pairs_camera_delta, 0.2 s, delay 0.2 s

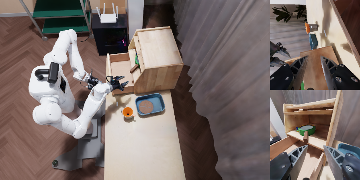R -77 -80 1375, 68 -41 61, 66 70 -27, 45. L -252 -27 1504, 90 44 8, -20 24 95, 35. Camera 1431, 1 -46 -89

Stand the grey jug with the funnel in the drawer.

R: position x=-21 y=+114 z=-62 rotation rx=+3.0 ry=+4.3 rz=+7.4 grip=+1 | L: position x=+21 y=+47 z=-46 rotation rx=+15.2 ry=+4.2 rz=+19.6 grip=+1
